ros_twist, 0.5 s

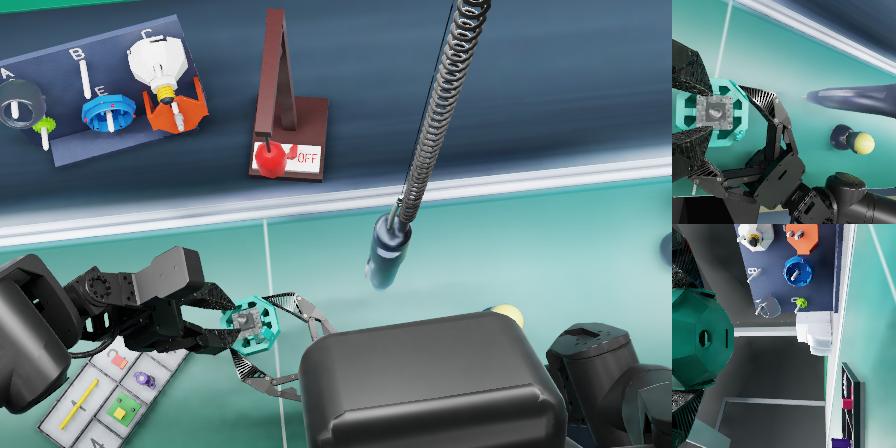R 259 164 159, 60 80 8, -80 60 0, 78. L 253 172 202, 1 -58 -81, -98 -16 10, 29. Camera 69 50 1217, 29 -3 -96, -11 -99 0

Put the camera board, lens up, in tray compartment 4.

right_twist: {linear: {x: 0.000, y: 0.000, z: 0.000}, angular: {x: 0.00, y: 0.00, z: 0.00}}
right_gripper: {position: 0.065}
left_twist: {linear: {x: 0.001, y: -0.012, z: -0.013}, angular: {x: 0.00, y: 0.00, z: 0.00}}
left_gripper: {position: 0.004}
